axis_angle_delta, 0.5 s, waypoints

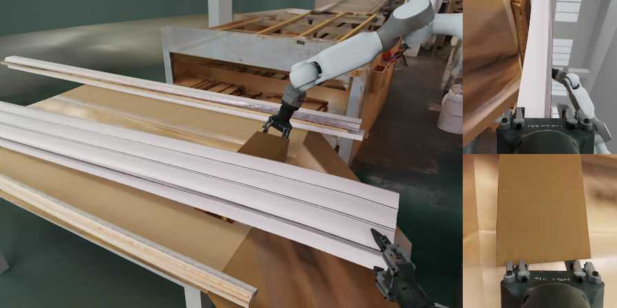R 703 -148 32, 32 21 -93, 95 1 33, 59. L 264 264 125, 62 -78 -4, 6 0 100, 53. Camera 261 825 626, 46 -73 -51, -85 -53 0

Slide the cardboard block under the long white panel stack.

right position: 0.8 6.8 0.0; rotation: 0.25 -0.03 0.97 2.3; gripper: 5.9
left position: 0.7 -0.2 1.6; rotation: -0.66 -0.74 0.17 2.4; gripper: 3.5
